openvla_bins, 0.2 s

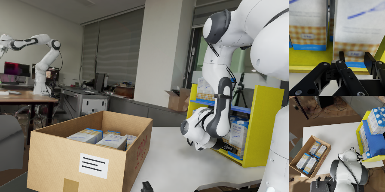R 481 296 839, 85 42 33, 34 5 -94, 39. Camera 359, 12 -99 -7

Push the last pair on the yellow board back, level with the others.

136 129 132 128 128 128 116
